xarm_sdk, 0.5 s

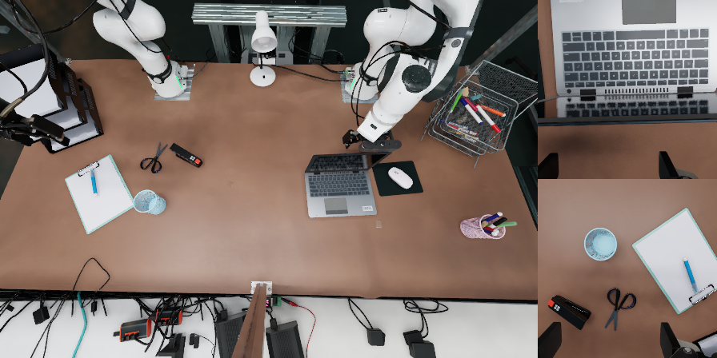R 582 -533 456, -1 -2 -100, 2 -100 2, 89. L 438 378 192, 0 1 -100, 4 -100 -1, 88. Camera 832 30 931, -32 0 -95, -1 100 0
right.set_servo_cartesian([582.2, -533.0, 456.0, 178.7, 0.3, 0.9])
right.set_gripper_position(850)
left.set_servo_cartesian([438.5, 377.8, 192.4, -179.6, -0.2, 2.0])
left.set_gripper_position(846)

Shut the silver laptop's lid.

left.set_servo_cartesian([529.7, 379.3, 168.6, -180.0, -0.4, 3.0])
